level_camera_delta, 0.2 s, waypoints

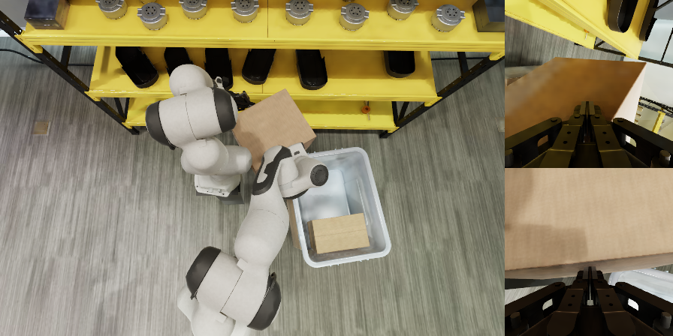R 142 1077 291, -21 90 39, 91 3 41, 1. L -3 1083 554, 86 51 2, 49 -84 25, 1. Camera 1648, 0 97 23, 100 0 0

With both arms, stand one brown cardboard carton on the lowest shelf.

R473527555502488506499 L486526509500497493499
